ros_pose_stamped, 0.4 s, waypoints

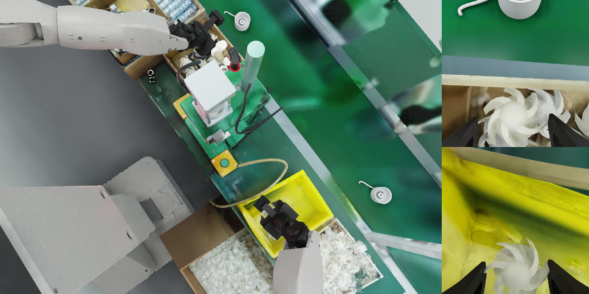R 465 -250 50, -9 37 -93, 98 22 -1, 51. L 644 340 46, 50 6 -86, 10 -99 -1, 59. Camera 397 -85 1117, 6 9 -99, 82 -58 -1
right_pose: {position: {x: 0.4649, y: -0.2505, z: 0.0498}, orientation: {x: -0.614, y: -0.765, z: -0.118, w: 0.153}}
right_gripper: {position: 0.0509}
left_pose: {position: {x: 0.6444, y: 0.3405, z: 0.0458}, orientation: {x: -0.964, y: -0.048, z: -0.260, w: 0.017}}
left_gripper: {position: 0.0593}

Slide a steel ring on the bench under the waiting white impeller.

right_pose: {position: {x: 0.4744, y: -0.2537, z: 0.1148}, orientation: {x: -0.737, y: -0.631, z: -0.191, w: 0.151}}
right_gripper: {position: 0.0094}
left_pose: {position: {x: 0.6357, y: 0.3367, z: 0.0864}, orientation: {x: -0.964, y: -0.047, z: -0.261, w: 0.017}}
left_gripper: {position: 0.0599}
